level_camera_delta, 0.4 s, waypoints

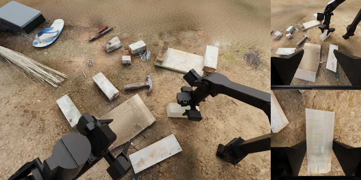R 261 659 194, -23 95 -21, 2 22 98, 57. L -49 417 48, 57 63 53, 68 0 -73, 86. Camera 705, 1 91 42, 100 -1 0

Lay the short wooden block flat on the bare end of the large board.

R501495500500500500460 L500500500500500500501
